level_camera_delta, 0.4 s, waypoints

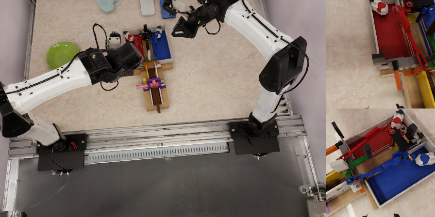R 44 704 505, -64 76 9, 34 17 93, 24. L -157 727 383, -2 81 58, 100 -2 6, 28. Camera 912, 0 96 28, 100 0 0

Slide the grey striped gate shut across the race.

R500500500500500500499 L504532538502502498499
